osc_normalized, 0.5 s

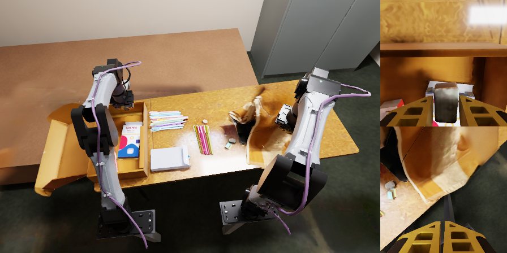R 209 -368 238, 12 -10 -99, -64 -77 0, 0. L 480 234 108, 16 2 -99, 2 -100 -1, 19. Camera -128 -14 854, 53 -3 -85, -10 -99 -2

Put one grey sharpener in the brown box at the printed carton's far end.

[0.000, 0.000, 0.000, 0.000, 0.000, 0.000, 1.00, -0.008, 0.000, -0.231, -0.004, 0.017, -0.005, 0.68]
